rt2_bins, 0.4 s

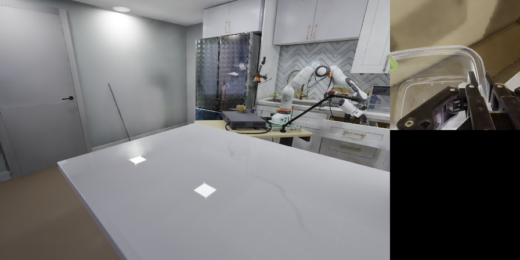R 614 -380 -85, 78 -21 -59, 58 58 57, 13. Camera -1255 -1826 404, 13 94 -31, 99 -14 0

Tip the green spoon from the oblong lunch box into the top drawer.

0 128 128 131 130 128 129 255
